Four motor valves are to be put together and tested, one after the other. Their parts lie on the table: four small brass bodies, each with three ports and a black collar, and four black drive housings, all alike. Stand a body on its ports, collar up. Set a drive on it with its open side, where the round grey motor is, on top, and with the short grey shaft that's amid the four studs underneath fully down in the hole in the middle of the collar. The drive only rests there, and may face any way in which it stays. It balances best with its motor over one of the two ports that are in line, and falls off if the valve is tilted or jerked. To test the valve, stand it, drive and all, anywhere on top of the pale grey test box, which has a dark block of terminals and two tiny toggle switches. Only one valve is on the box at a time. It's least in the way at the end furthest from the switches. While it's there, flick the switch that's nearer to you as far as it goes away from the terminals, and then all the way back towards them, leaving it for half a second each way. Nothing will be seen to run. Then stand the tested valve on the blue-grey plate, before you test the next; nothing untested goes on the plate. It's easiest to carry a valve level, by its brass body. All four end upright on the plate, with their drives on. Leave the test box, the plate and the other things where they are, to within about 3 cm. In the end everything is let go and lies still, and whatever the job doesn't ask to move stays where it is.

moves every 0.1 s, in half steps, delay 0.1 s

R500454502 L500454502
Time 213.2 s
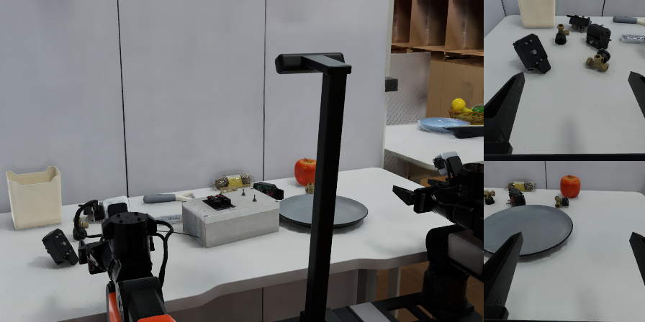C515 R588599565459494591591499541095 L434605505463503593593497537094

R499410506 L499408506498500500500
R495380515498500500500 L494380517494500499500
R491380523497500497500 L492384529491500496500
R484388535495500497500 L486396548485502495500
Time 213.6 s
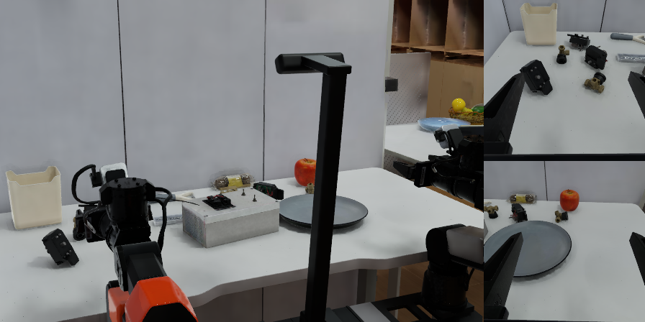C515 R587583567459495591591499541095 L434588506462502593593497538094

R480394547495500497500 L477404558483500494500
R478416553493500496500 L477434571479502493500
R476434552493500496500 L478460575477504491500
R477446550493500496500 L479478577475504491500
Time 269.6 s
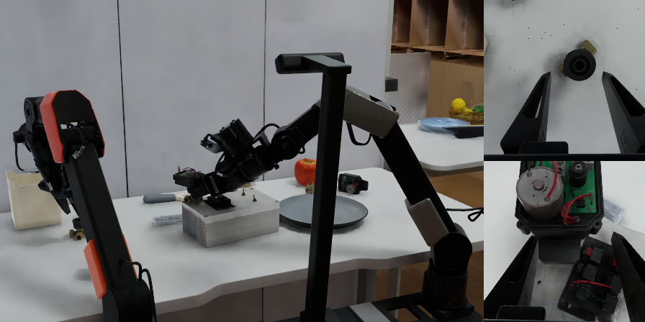C515 R472609574434554552561500579063 L402620568522594527579499438046

R483508513 L511520504
R486508509 L509516504
R490502506 L507508504
R490502506 L505502503500502502490
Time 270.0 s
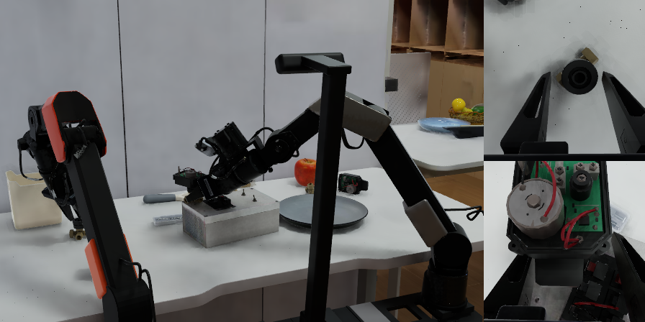C515 R469611576434554552562500579063 L403623569523594527579499438046

R490502508 L506500501500502502490
R488506510 L506500501500502502494
R490506508
R493502505500500502488
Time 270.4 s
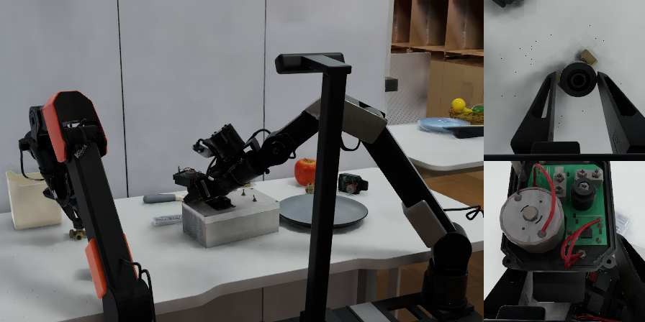C515 R467612577434554552562500579063 L404624569523594527578499438037

R495498503500500502488
R498496502502500502492
R500496502
hold
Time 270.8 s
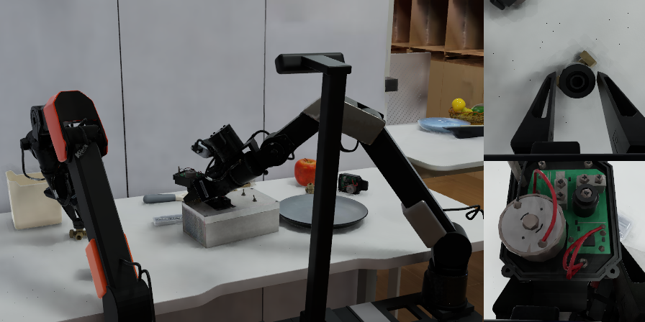C515 R466612577433553552561500579051 L404623569522594527578500437037

hold
hold
L500500500500500500479
L500500500500500500479
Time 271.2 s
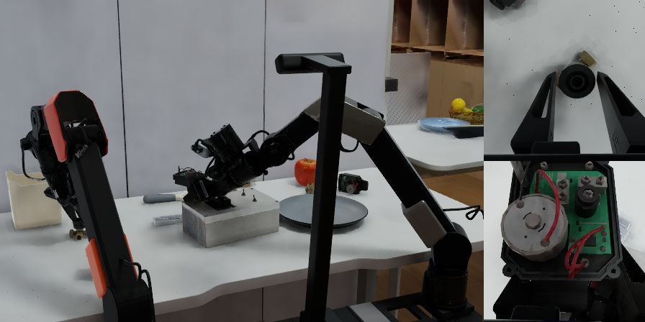C515 R466612577433553552561500579051 L404623569522594527578500437034

L500500500500500500486
L500500500500500498486
L500500500500500498486
R500500500500500500482
R500500500500500500482
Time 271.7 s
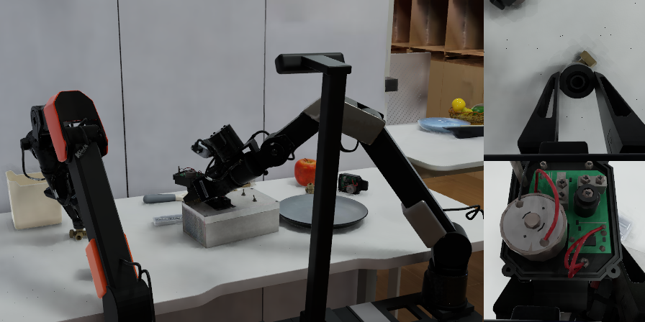C515 R466612577433553552561500579049 L404623569522594527578500437030

R498500500500500500487
R498500500500500500487
R500500498500500500487
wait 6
R500492502
R500484502
R507470506
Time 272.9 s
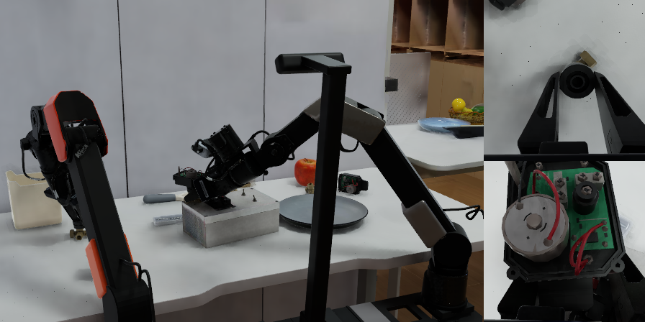C515 R466612578433553552562500579047 L404623569522594527578499437030

R512456509
R529446519
R538436525500502508490
R555444530501504506490
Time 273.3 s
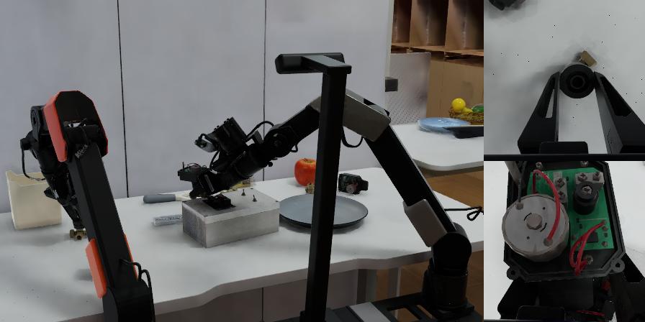C515 R469609578435556551561499579047 L404623569522594527578499437030

R565456530503506505490
R552468524501504504490
R552472524501504506490 L507482504
R560474525503504507490 L517464506500500502490
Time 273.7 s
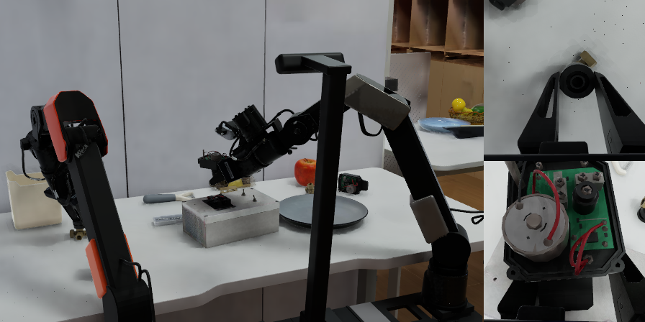C515 R481604583436556553563499578047 L404623569522594527578499437030

R564474526503506507490 L517458508
R560478523503506507490 L537454510501500506490
R557486521503504507490 L551454509501498506490
R561492521501504504490 L567448510503500507490
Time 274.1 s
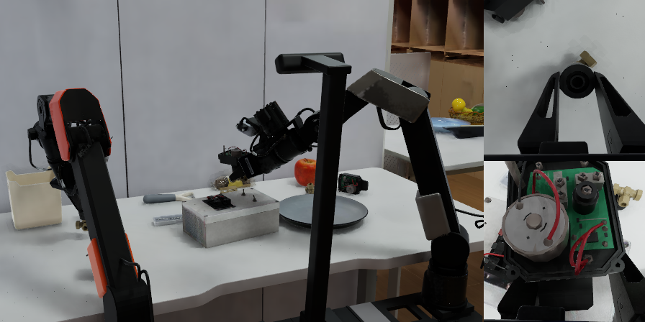C515 R492602587437556555565499576047 L408618570523594526579497439030

R541490517501504504490 L548460506503502507490
R539490517503504507490 L549464500505500507490
R545496518503504507490 L558468498505496507490
R559502521503506505490 L575462496505498507490
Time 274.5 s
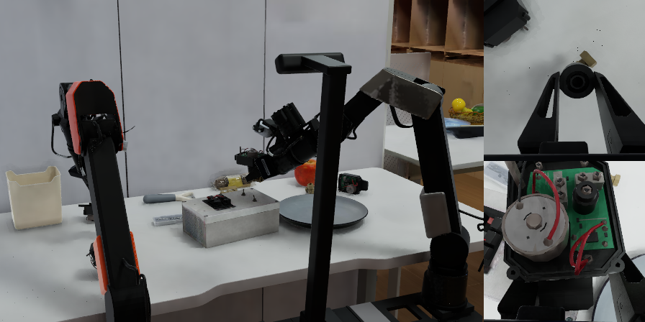C515 R503604590438556556567499575047 L419612571520595526581499441030

R541496517503506505490 L556466498505502507490
R538500514503504507490 L553470493505500505490
R541504519503504507490 L558474488505496505490
R554512524501506504490 L575472485505498505490
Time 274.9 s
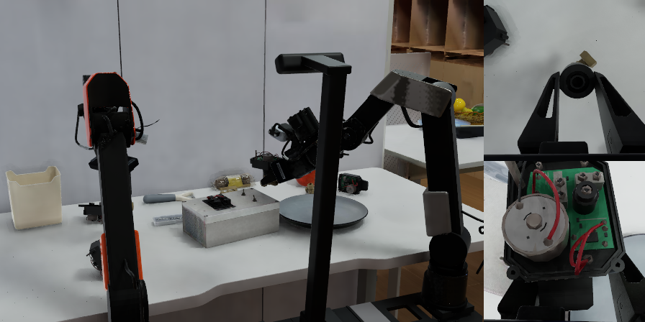C515 R511607593439555557568500573047 L429608571518595527582501443030

R539504519503506505490 L555474490507500506490
R533506515503504505490 L554474487507500504490
R535510516503502505490 L561476484505496503490
R546518522503506505490 L576474482505498503490
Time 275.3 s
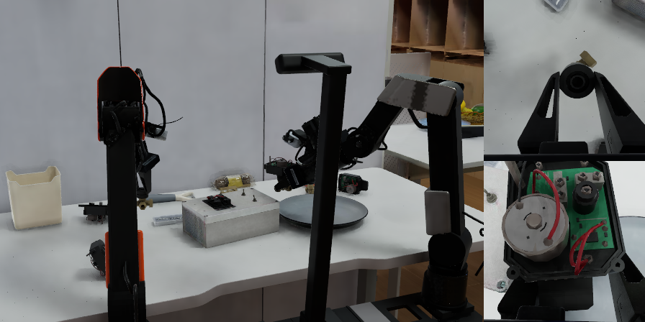C515 R519611596441556559570500571047 L440605569516595529584503445030

R533508517503506505490 L554476487507500504490
R522510513 L552476487506498501490
R516512512505500505490 L560476486504494501490
R522522513503502503490 L577476484504496501490
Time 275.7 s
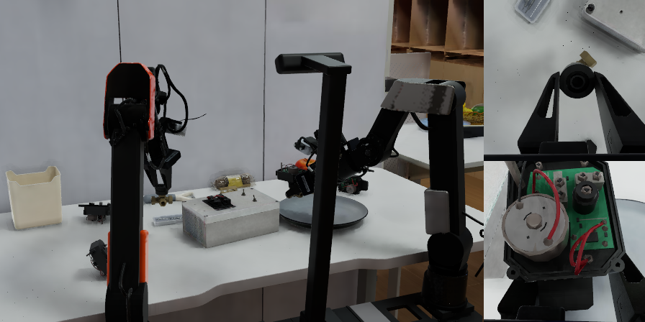C515 R527616598442555560572500570047 L453602566514594530586503449030

R516518510 L554480487
R509512508 L554480489504498501490
R502510509503502505490 L559480492502492500490
R503514507 L571478495502496498490
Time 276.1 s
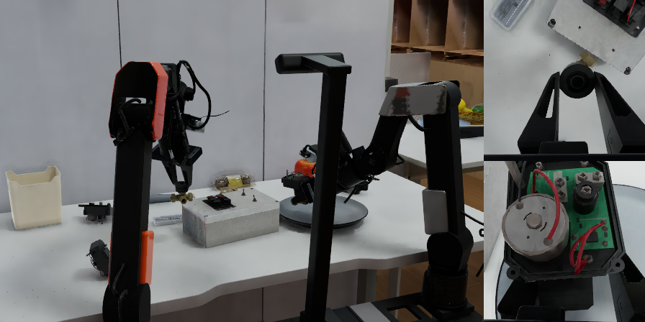C515 R530621599443555561573500569047 L465600563514594530588502453030

R503512505 L556484496502498500490
R499504506 L540500496502498500490
R497498505 L531512497502498500490
R495496505 L526514495502498502490
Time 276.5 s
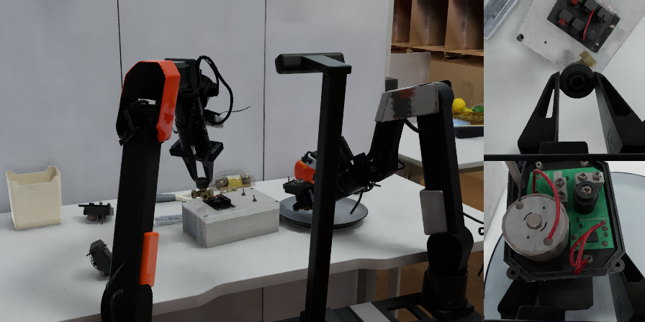C515 R531625600443556561573500568047 L475598563514594531590501456030

R495494505 L522510494502498502490
R495494505 L517506498
R497492505 L515504499502498500490
R497492505 L513504499
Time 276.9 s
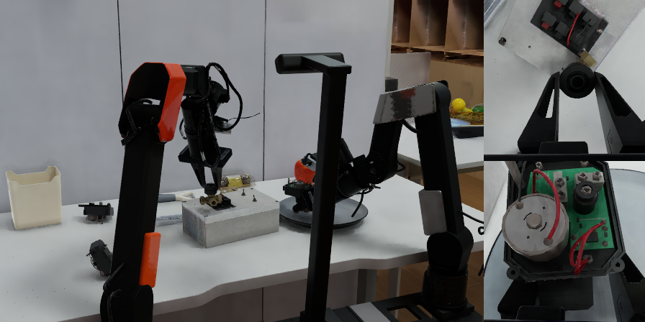C515 R531626600443556561573500568047 L479601562514594530590501457030

R495492505 L513504499
R495494505 L513504499
R495492505 L508502500502498500490
R495490503
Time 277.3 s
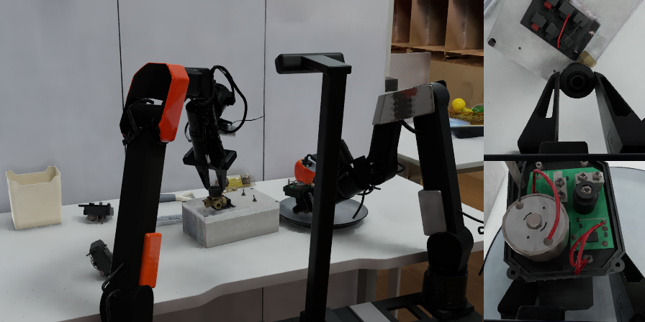C515 R531627600443556561573500568047 L481602561514594530591500458030

R495488505
R495488505
R495488505
R495490503
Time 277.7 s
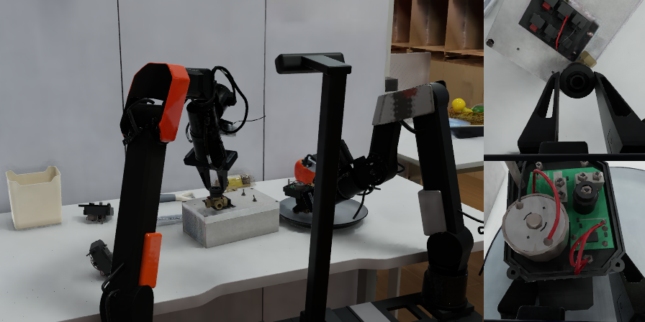C515 R531627600443556561573500568047 L482602561514594530591500458030

R497492503
R498494502
R500496502
hold
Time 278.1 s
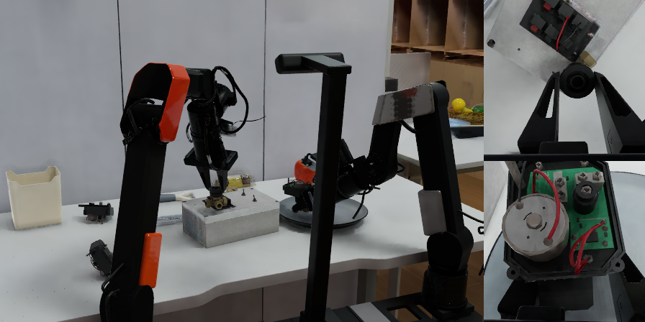C515 R531626600443555561573500568047 L481602561513594531591501458030

hold
hold
hold
R500504500499498504508
R500508500498500508500
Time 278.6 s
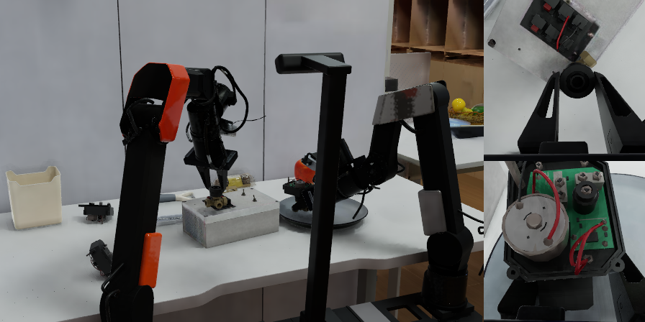C515 R530625600442553561573501569047 L481602561514594531591501458030

R504514499498502508500
R505520497496500507500
R503516497 L498508502
R504514499 L498514502498498498490
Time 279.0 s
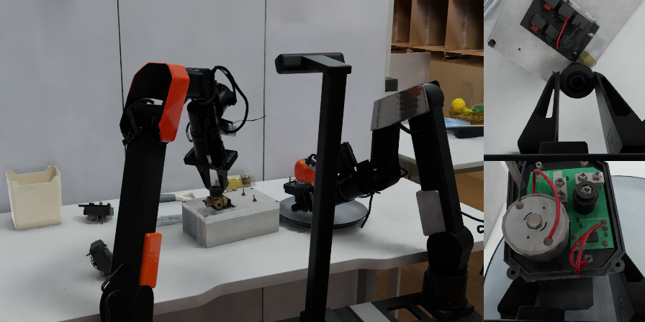C515 R530626600438550561572505569047 L481602561514594531591501458030

R502510498 L498516502497496497490
R502508498 L498510502
R502510498 L498508502
R502512498 L498510502
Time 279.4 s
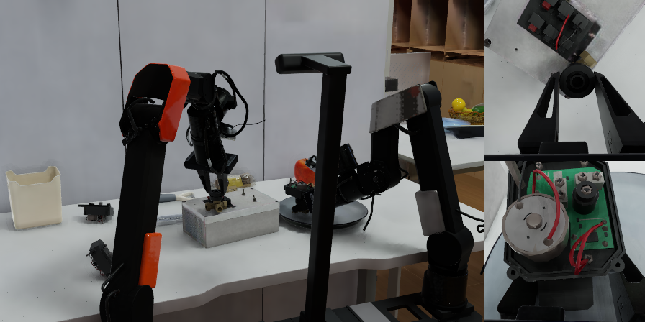C515 R530627600438550561572505569047 L482604561514594531591500459030

R502512498 L496510501
R500508500 L496508501
R500508500 L498504502
R500510500 L498502502
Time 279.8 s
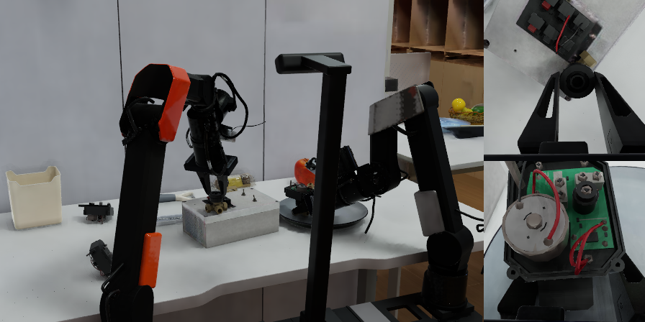C515 R531628600438550561572505569047 L482605561514594531591500459030

R502508498498500498514 L498502502498500500514
R502508498498500498511 L498502502498500500514
R502510498498500498506 L498504502498498500511
R503510497 L498504500
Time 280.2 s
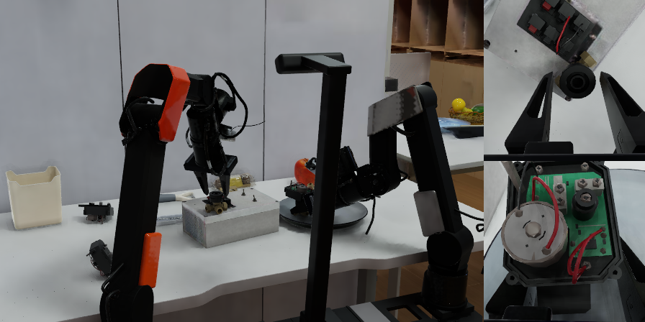C515 R530628601438549561572506569058 L481605562514594531591500460042

R505510497
R503510497
R502508498
R502506498
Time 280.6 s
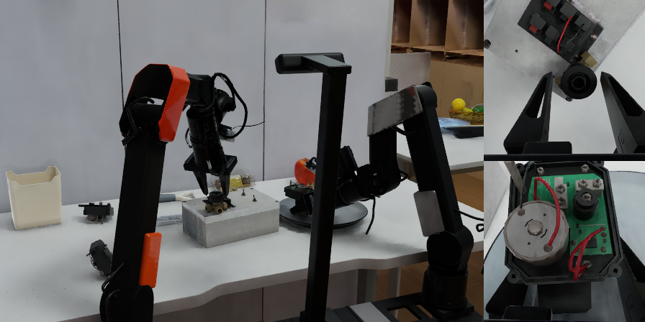C515 R530627601438548561572506569058 L481605562514594531592500460043

R502504498
hold
hold
hold
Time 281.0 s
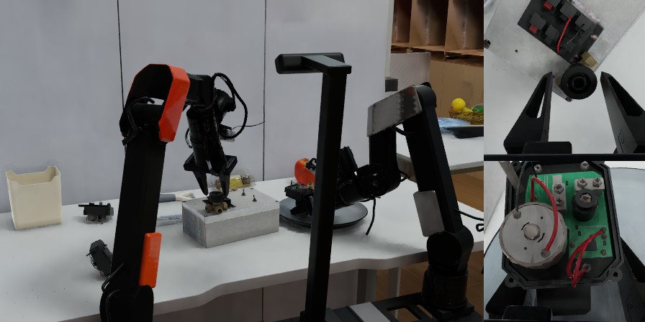C515 R530628601438549561572506569058 L481605562514594531592499460043

hold
R516486485 L495476493
R531474468 L493452486
R536464457501498496500 L486428491510492500500
R533466454500498492500 L480420496518484502500
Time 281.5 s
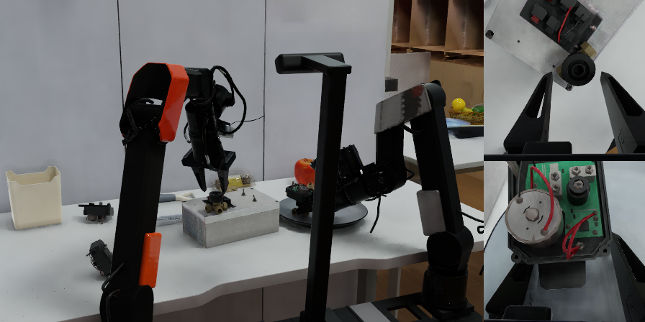C515 R534626597439551561573505569058 L480601560513595529592499461043

R521472460500496492500 L480430496520486504500
R512478464503494486509 L481430494522484503500
R505484466502492480509 L477426493524478501500
R500484473501492486506 L485438493520484500500
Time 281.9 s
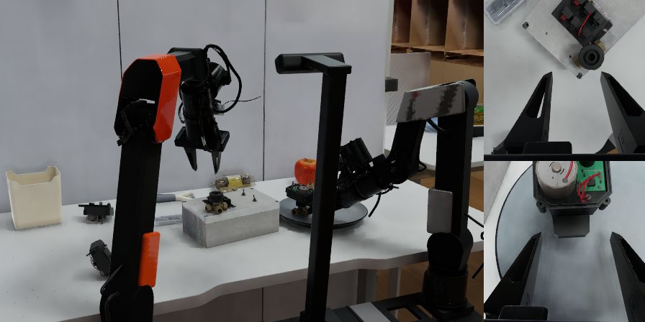C515 R539624590443556559572500569061 L476590559507592539596504472043

R502480474503492484509 L484436490522484501500
R509480467503492476509 L476430487524480501500
R504480470503492484505 L482442488518486500500
R505476478505488485509 L483438486521486496500
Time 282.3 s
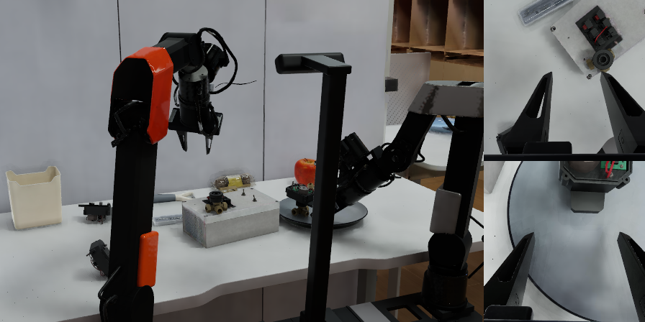C515 R542623584450565557568489573073 L471579558499586552599509488043

R514478481506486475509 L475434482523478497500
R509478486506490481506 L481444484521484498500
R503474495508490481500 L480440481521486496500
R509478498507486475500 L474436478524480495500
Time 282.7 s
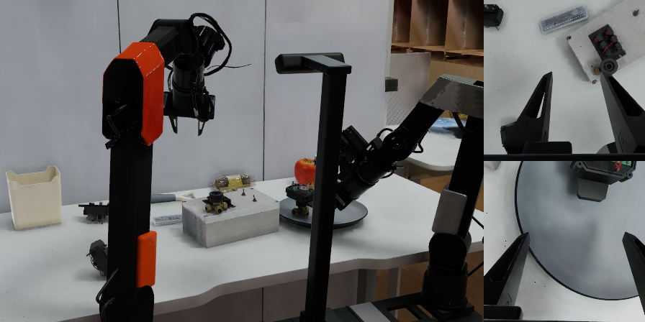C515 R544619580457571555559476577082 L466568556493578562600507503043

R504480499506490483500 L480446481521484496500
R503478505506490483500 L478444477522486494500
R504480509508486473500 L471438471524482493500
R502482511506490481500 L477448475520486494500
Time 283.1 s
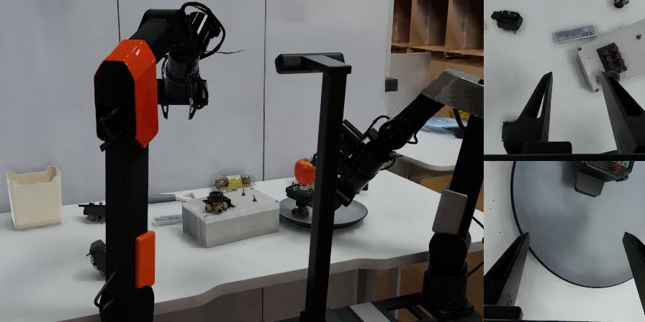C515 R546617580463575555548466580082 L462560553487571569599504515043

R501484515504488480500 L491470484511496498500
R504484519504482472500 L499490494
R502482529505482468500
R501484533503482468500
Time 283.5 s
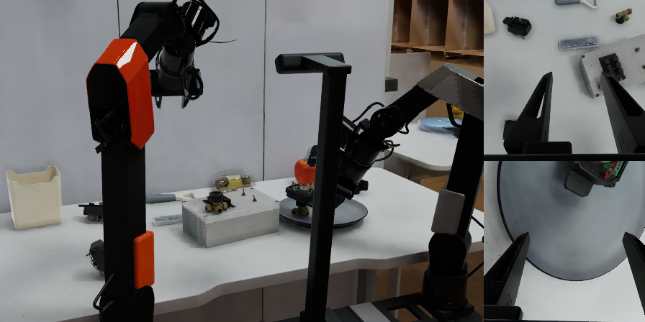C515 R548614583472579554529453584082 L459553550484565574598500521043

R500488537501480467500
R499490541500480469500
R500492547498480471500
R502494549498480471500
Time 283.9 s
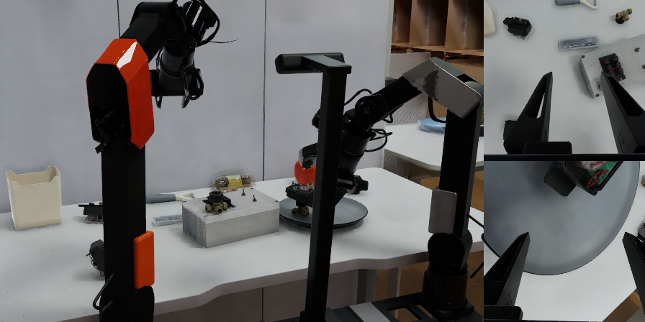C515 R548612590483584551504449586082 L459553550484565574598501521043

R503498552496480471500
R505500552494478470500
R508500557494478472500
R512500558493478474500
